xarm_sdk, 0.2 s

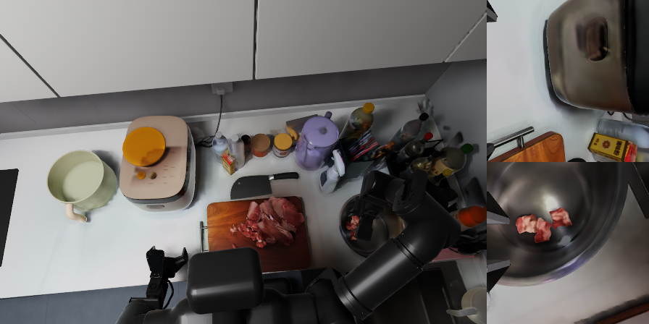R 298 -482 135, 0 0 -100, 41 91 0, 38. L 256 229 110, 81 -12 -57, -15 -99 -1, 107. Camera 65 -45 1342, 38 -3 -93, -10 -99 -1
right.set_servo_cartesian([298.4, -482.2, 135.2, -179.7, -0.1, 155.7])
right.set_gripper_position(299)
left.set_servo_cartesian([255.8, 228.9, 110.1, -178.9, -55.1, -9.5])
left.set_gripper_position(850)

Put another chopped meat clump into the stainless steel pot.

right.set_servo_cartesian([300.4, -445.5, 135.0, -179.9, 0.0, 156.0])
right.set_gripper_position(303)
